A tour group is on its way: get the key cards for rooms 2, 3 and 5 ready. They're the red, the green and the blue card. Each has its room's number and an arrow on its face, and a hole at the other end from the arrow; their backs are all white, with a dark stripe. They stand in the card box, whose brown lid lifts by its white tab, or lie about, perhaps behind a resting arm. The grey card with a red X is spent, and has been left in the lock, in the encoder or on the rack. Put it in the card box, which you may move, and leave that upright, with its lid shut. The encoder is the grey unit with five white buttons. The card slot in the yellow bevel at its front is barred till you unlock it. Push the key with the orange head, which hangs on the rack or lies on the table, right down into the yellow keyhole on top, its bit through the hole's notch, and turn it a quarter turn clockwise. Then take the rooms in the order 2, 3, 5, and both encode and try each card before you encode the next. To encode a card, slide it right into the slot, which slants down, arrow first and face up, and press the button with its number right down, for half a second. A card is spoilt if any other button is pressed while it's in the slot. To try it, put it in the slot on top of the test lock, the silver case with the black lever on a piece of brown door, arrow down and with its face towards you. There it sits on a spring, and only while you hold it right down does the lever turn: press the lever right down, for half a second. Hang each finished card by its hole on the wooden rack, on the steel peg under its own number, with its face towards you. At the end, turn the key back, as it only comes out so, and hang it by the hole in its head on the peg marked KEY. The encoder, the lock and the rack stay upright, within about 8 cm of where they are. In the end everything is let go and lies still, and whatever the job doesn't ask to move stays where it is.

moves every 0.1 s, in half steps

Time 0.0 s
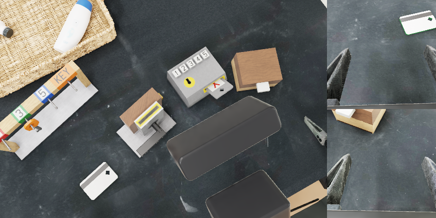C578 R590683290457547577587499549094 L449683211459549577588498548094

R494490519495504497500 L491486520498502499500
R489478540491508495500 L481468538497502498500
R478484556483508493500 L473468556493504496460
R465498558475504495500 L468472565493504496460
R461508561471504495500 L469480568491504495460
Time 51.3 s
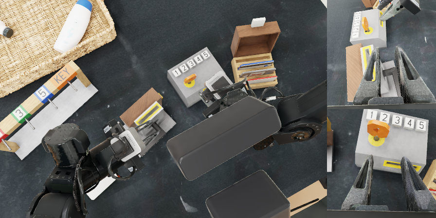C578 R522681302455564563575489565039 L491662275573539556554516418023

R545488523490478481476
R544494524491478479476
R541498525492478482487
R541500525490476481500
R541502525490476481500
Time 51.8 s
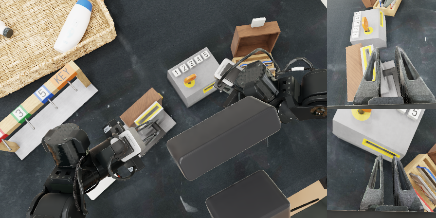C578 R532683306456578544554483583016 L491662275573539556554516418023

R541500525492478482500
R543500522492478482500
R545498518490476481500
R549496516490476481500
R552496513490478481500
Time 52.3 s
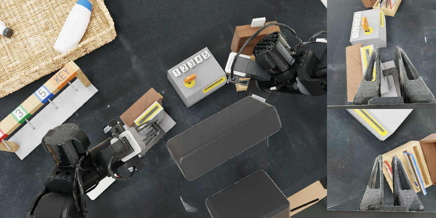C578 R543684308463589526528485595016 L491662275573539556554516418023

R553494511491478479500
R556494511491476479500
R555498512490476481500
R557504513490478481500
R535504511493488487500
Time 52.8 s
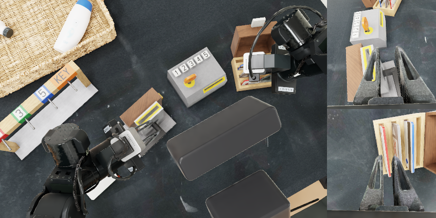C578 R557683310474596511504490599016 L491662275573539556554516418023

R528510511493492492500
R526514510493486492500
R530516512494490490500
R524512511493492492500
R516508509496494495500
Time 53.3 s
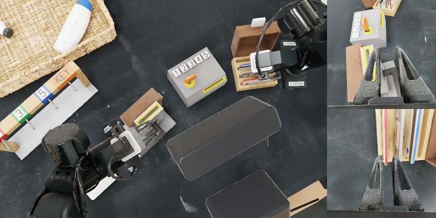C578 R562686312480598503493495600016 L491662275573539556554516418023

R510508506496496495500
R512510502496494495500
R512510502496494495500
R514512503496494495500
R512510502496494495500
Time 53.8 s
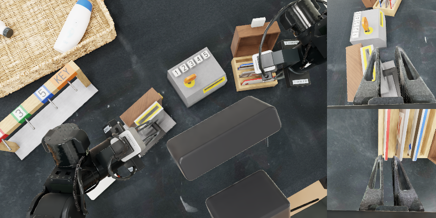C578 R565688312483598499487498599016 L491662275573539556554516418023

R508508502
R503504502
hold
hold
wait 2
R497518496496500500500
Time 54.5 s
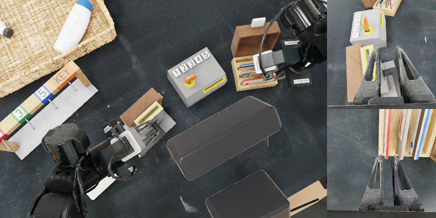C578 R566689312484599498486500599016 L491662275573539556554516418023

R495532493490498497500
R493538496492500498500
R490536501497502501500
R493522501
R497510496
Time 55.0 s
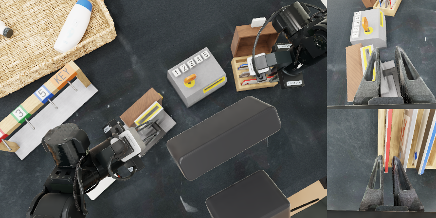C578 R565695312484599495487503599016 L491662275573539556554516418023

R498504499500500500484
R498502499500500500484
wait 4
R498492503502500501496
R496482507503500502496
R495466509505500503496
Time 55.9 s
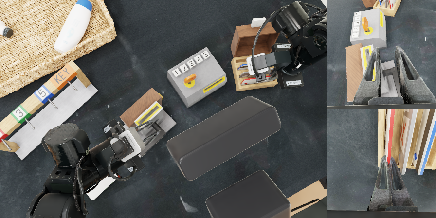C578 R564694312484599495486503599004 L491662275573539556554516418023

R493454512507500504496
R498450503503500502496
R503450495500500500496
R502466497
R502484501
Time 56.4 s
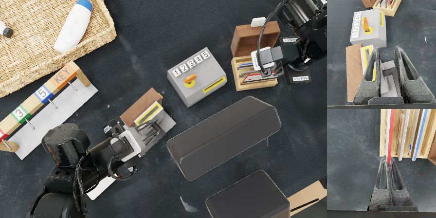C578 R564685312483598495486502599004 L491662275573539556554516418023

R502494501
R502496501
R500496500
hold
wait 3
R497494494501496507496 L526498503501502498500
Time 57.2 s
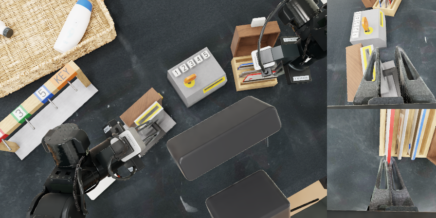C578 R564685312483598495486502599004 L492662275573539556555517418023

R493490487501492514496 L551498508504504497500
R494488483501490519496 L570496510505508496500
R494486483503488520496 L577504511502510497500
R495488481503488520496 L581506511502510497500
R498492487502494513496 L552506506
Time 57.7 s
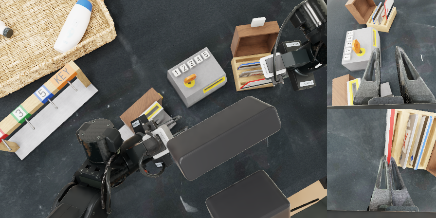C578 R562682308468595493476499597004 L507661277577535554550519416023

R497492489503494511496 L552504506501504498500
R490488485502490517496 L565498511504504497500
R488486480502490522496 L581498511505508496500
R495492488502494513496 L553506507
R495494488503494511496 L553506507501504498500
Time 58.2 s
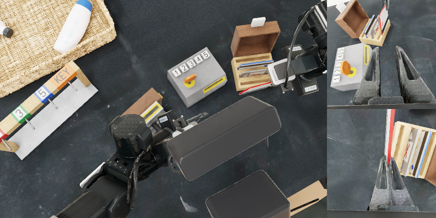C578 R560680304457590492470494595004 L520660279579532553548521415023

R490490485502490517496 L566500509504504497500
R492488482500488521496 L580498508506506497500
R497494489500494512496 L553508504
R499494486503492515496 L551506503501504498500
R497490480502486524496 L556500506504504497500
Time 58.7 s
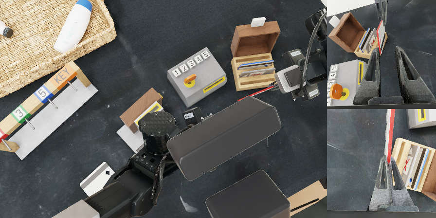C578 R558677300444582487461488591004 L533659281580529552547524415023

R502494485502492517496 L548498504504504497500
R494492483503494515496 L525508500
R483486477503490520496 L509504500
R484486475503488520496 L504498500
R486488481501490514496 L504498500
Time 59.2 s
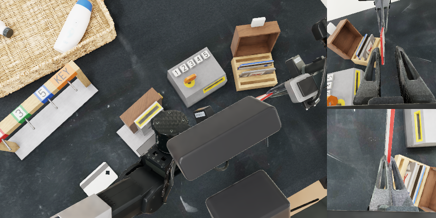C578 R555674296433572484457480588004 L537660281581528551546524414023

R487490486501494507496 L504498500
R485490489501496507496 L504500500
R488492489499496506496
R490494490500496504496
R490492490500496504496
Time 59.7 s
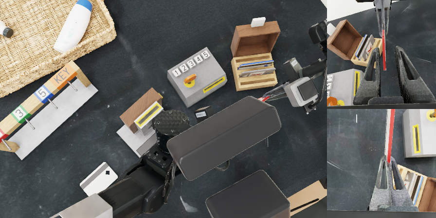C578 R552672293430569481455478587004 L537660281581528551546524414023

R490492490500496504496
R494496494
R497500498
hold
hold
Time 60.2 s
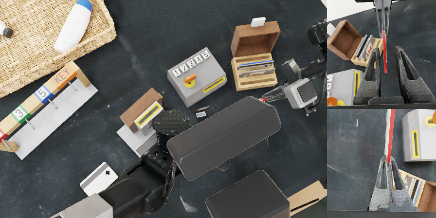C578 R551671292429568480454477586004 L538660281581528551546524414023

hold
L507504508
L513510514499500497500
L515514515
L510516510
L511508509
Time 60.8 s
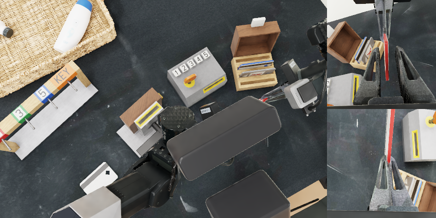C578 R551671292429568480454477586004 L540661283582527551546523414023

L511502509501502498500
L512500507
L514500508501500498500
L510502503
L505504503
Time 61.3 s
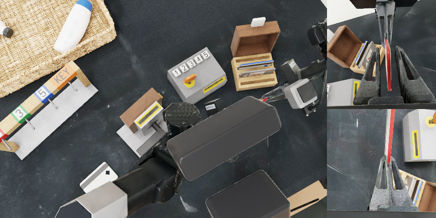C578 R551671292429568480454477586004 L543661285582525551546524414023

hold
L502502501500500500477
L500500500500500500477
L500500500500500500489
hold
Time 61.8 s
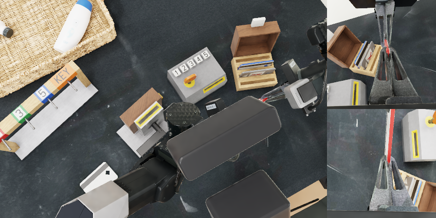C578 R551671292429568480454477586004 L543662285582525551546523414004

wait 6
R500500500500500500514
R500500500500500500508
R500500500500500500505
hold
hold
hold
R506494501
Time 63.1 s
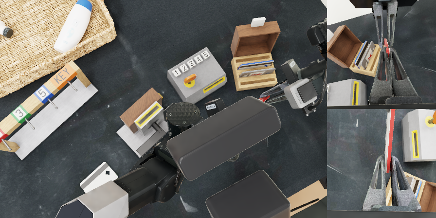C578 R551671292429568480454478586012 L543662285582526551546523414004

R512488502
R522478510 L499506502501496507497
R531468515 L500512504502492513497
R522476522495510497500 L499518511503486523497
R508486530491518492500 L500524512504484530497
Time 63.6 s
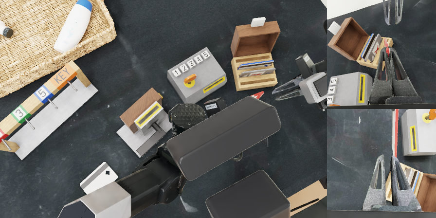C578 R556666294429568480456479587012 L542664287574533559550531419004

R499490538485522489500 L508522507505484532497
R498488545482526488500 L508524507506484531497
R498492549480528487487 L508524507504484530497
R498496549480530487487 L505528507503484531497
R497500551480528487500 L505526507505486532497
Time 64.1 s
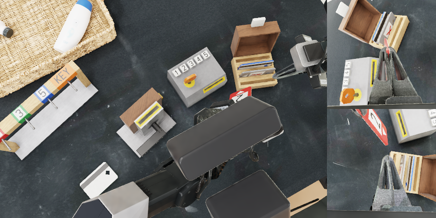C578 R555663304432572485477499597000 L542669290551548572552550430004

R495500550482528488500 L505528507505484532497
R494502552481528489500 L508528507503484531497
R493504549481528489500 L510528506503484531497
R493506549479530488500 L508528507505484532497
R493506549479528488500 L508528507503486531497
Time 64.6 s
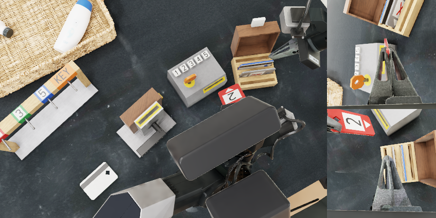C578 R554663315437577489505518598000 L541674293523555580545567441004

R493504549481528489500 L509528508504484530497
R492506548482528488500 L509526508506484531497
R492506546482528488500 L509530505503484531497
R493504542483524490500 L509530505501484531497
R495506529488516493500 L510520503501490519497
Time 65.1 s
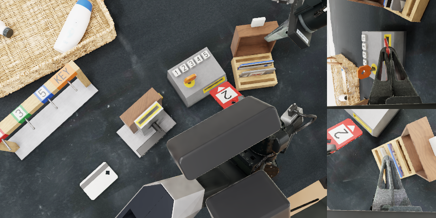C578 R553664326442581491530531590000 L541679295496555583534579450004

R495506525490514494500 L509516500500496512497
R496504523490516494500 L502512501501496510497
R496504523491514495500 L501508503502494508497
R496504519493510496500 L502510501500496509497
R498504512495506497500 L504508500499498506497
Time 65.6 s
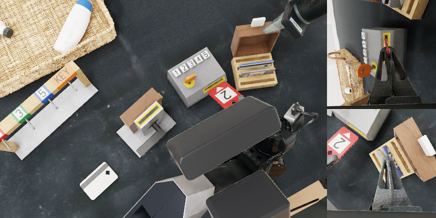C578 R552665330444582492541536584000 L541681296488553584531582452004

R498502512495508497500 L503504499
R497502514493510496500
R497504517495510497500
R498504512495508497500
R500504509
